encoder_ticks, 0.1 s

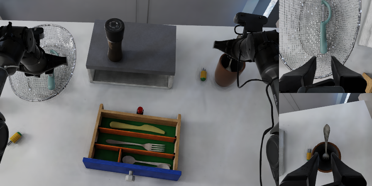R joints 5 119 -104 -8 48 17, 542 -292 169, 53 -10 -84, -19 -98 -1, 25. L joints -4 120 -103 -1 64 -13, 477 287 118, 22 2 -98, 14 -99 1, 30. Camera 5 7 861, 49 -1 -87, 2 -100 3
2109,3404,863,1962,2595,2246,25,2002,3416,881,2038,2780,1900,30

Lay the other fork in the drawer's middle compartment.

2106,3400,862,1954,2590,2252,24,2002,3416,881,2038,2780,1900,31
